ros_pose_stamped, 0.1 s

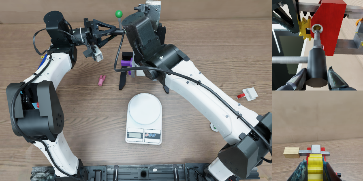R 472 -19 327, 92 -9 -38, -10 -100 0, 16. L 482 102 279, 16 -99 -1, -3 0 -100, 22. Camera 65 26 792, 35 0 -94, -3 -100 -1
right_pose: {position: {x: 0.4721, y: -0.0194, z: 0.3271}, orientation: {x: 0.830, y: -0.040, z: 0.556, w: 0.029}}
right_gripper: {position: 0.0163}
left_pose: {position: {x: 0.4824, y: 0.1024, z: 0.2794}, orientation: {x: -0.068, y: 0.707, z: -0.702, w: 0.045}}
left_gripper: {position: 0.0218}

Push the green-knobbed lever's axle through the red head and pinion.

right_pose: {position: {x: 0.4714, y: -0.0198, z: 0.3204}, orientation: {x: 0.829, y: -0.043, z: 0.557, w: 0.031}}
right_gripper: {position: 0.0131}
left_pose: {position: {x: 0.4824, y: 0.1024, z: 0.2795}, orientation: {x: -0.069, y: 0.707, z: -0.702, w: 0.044}}
left_gripper: {position: 0.0000}
